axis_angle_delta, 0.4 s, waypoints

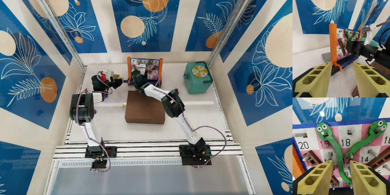R 576 33 148, 97 -12 -21, -14 -99 -6, 36. L 490 192 168, 66 -74 -12, -69 -67 28, 47. Camera -146 7 973, 50 0 -87, -2 -100 -1

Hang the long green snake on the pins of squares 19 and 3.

right position: -0.6 0.1 0.4; rotation: 0.14 0.68 0.72 0.4; gripper: 3.7
left position: -0.4 1.1 0.7; rotation: 0.41 -0.49 0.77 3.3; gripper: 4.8
